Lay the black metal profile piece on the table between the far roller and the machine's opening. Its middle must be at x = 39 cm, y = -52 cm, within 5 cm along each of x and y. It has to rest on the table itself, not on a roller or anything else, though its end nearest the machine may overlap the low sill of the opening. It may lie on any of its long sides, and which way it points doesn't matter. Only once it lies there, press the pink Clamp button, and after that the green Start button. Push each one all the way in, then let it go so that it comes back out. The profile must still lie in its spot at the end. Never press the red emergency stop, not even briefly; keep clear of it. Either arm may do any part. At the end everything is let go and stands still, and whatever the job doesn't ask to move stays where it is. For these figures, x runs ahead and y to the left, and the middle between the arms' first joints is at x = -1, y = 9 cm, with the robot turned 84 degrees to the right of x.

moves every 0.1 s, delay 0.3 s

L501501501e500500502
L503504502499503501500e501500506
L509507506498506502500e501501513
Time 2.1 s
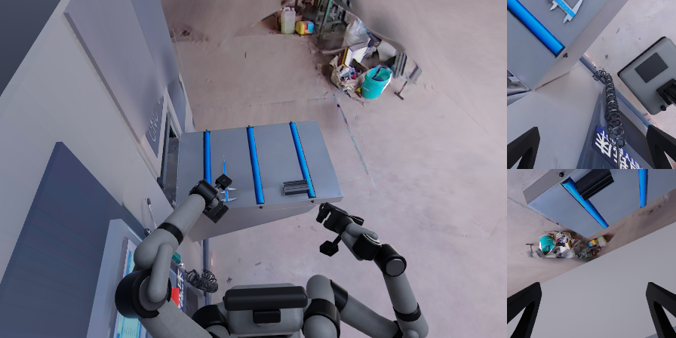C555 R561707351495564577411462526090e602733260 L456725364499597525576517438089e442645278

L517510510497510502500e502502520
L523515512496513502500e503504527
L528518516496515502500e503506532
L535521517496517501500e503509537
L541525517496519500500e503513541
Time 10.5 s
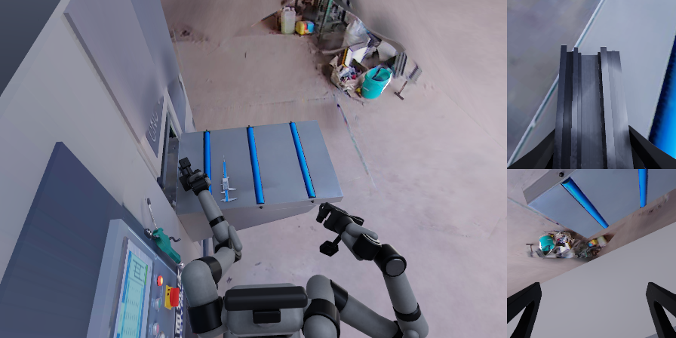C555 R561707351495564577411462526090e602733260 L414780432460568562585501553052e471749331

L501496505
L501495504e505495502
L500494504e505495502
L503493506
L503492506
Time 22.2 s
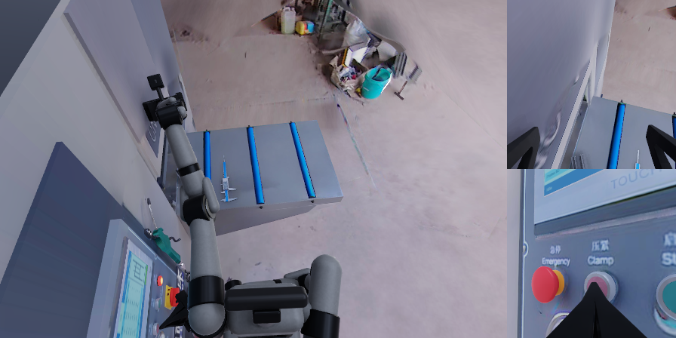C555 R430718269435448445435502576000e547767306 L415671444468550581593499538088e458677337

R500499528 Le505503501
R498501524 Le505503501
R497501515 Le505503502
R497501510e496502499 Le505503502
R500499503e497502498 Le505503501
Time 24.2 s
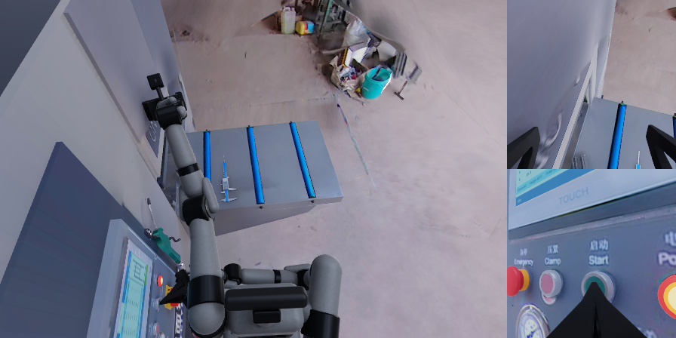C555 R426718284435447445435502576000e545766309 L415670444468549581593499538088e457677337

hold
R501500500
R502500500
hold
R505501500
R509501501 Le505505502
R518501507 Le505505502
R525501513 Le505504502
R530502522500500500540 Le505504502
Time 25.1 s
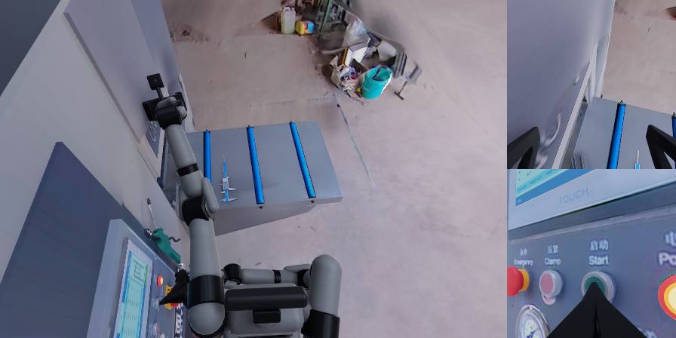C555 R427718284435447445435502576000e545766309 L415670444468550581593499537088e457677337

R531503527500500500540 Le505505502
R530502527500500500540 Le505504502
R529501523500500500540 Le505504502
R524501518500500500540 Le505504502
R520501515501500500532 Le505504502
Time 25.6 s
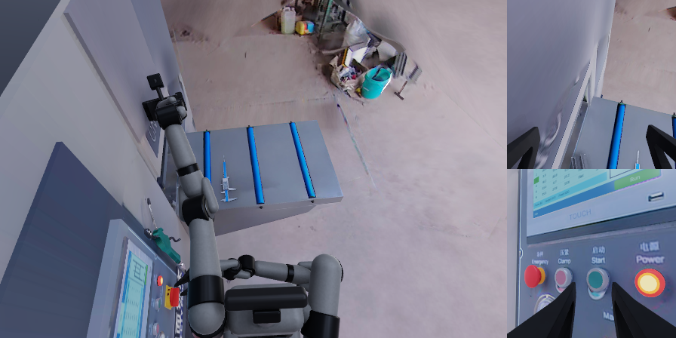C555 R439718294435447446435502576037e559763310 L415670444468550581593498538088e457677337

R514500508501500500516 Le505505502
R509499506501500501505e507498498 Le505504502
R505498502 Le505504502
R503498501 Le505504502
R502499499 Le505505502
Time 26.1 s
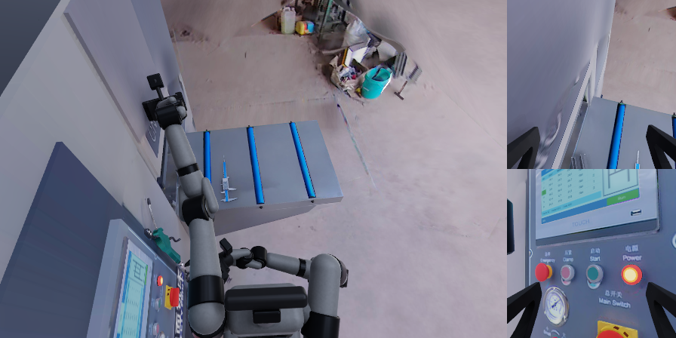C555 R448719302434448445435502576090e568759311 L415670444468550581593498538088e457677337

Le505504502
Le505504502
Le505504502
Le505505502
Le505505502
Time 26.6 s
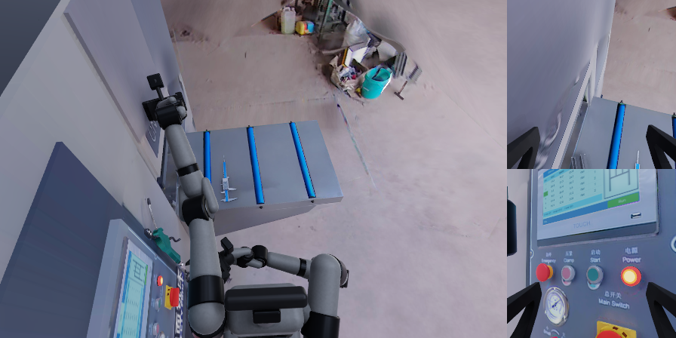C555 R449718303435448445435501576090e568759311 L415670444468550581593498538088e457677337

Le505504502
Le505504502
Le505504502
Le505504502
Le505504502
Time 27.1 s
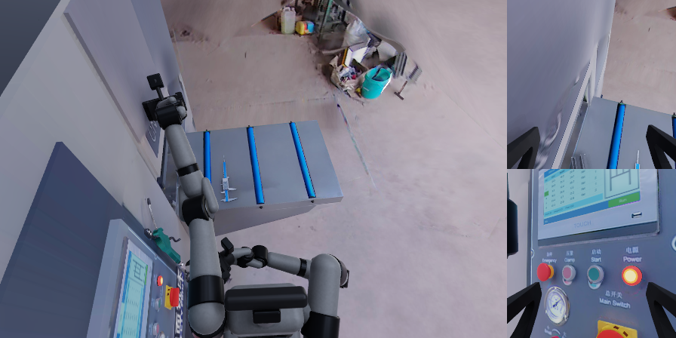C555 R449718303435448445435501576090e568759311 L415670444468550581593498538088e457677337

Le505504502
Le505505502
Le505504502
Le505504502
Le505504502
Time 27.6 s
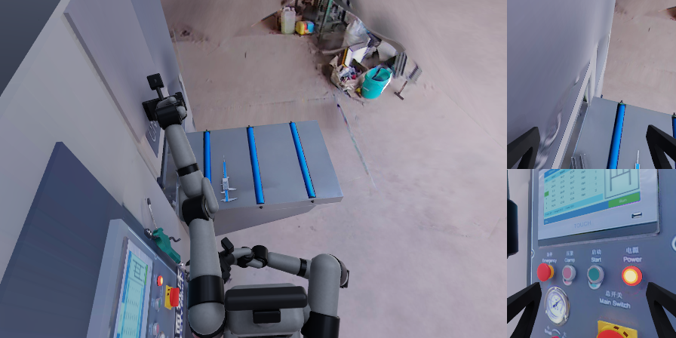C555 R449718303435448445435501576090e569759311 L415670444468550581593498538088e457677337

Le505504502
Le505504502
done
